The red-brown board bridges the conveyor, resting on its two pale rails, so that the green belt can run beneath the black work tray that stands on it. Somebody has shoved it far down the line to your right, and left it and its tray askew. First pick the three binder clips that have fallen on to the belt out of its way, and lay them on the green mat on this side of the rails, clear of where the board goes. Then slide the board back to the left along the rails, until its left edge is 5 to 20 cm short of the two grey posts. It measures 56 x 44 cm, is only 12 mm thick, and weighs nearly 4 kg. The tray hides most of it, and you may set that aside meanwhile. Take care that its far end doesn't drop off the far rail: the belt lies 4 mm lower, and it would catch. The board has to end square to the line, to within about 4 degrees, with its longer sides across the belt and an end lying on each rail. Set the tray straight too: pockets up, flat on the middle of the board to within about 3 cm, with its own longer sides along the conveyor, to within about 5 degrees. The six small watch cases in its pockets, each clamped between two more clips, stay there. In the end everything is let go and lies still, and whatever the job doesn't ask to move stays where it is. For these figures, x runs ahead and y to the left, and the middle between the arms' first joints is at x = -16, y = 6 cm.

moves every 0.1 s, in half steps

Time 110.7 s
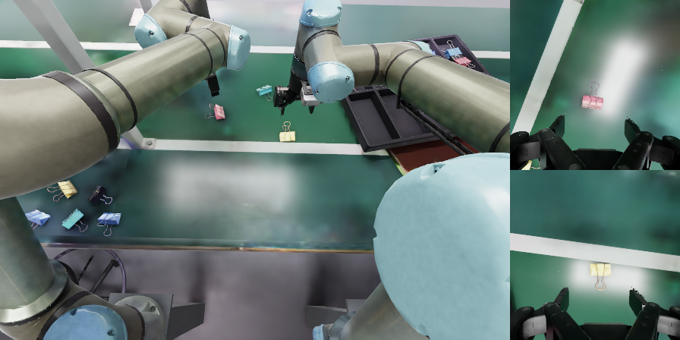C564 R533657374500600504401500489082 L469657397503600504467497594082

R486594511488498501500 L511600516490532508500
R492568506492498500500 L504572508492522506500
R498532500 L500534500498508502500
R500514500 L500516500
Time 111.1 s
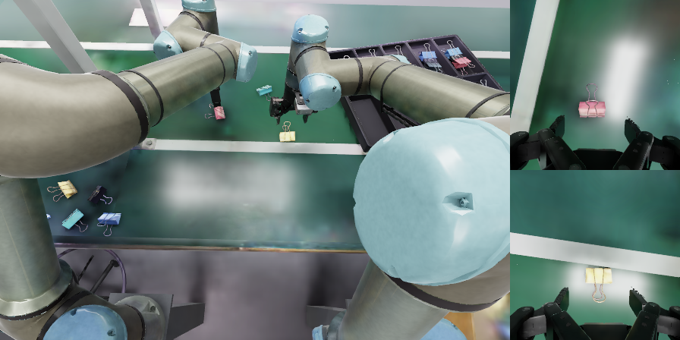C564 R532668375500600500401500488082 L470669399500600500480500598082

hold
hold
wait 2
R500516500 L502512498
R500530498500504500500 L502528496
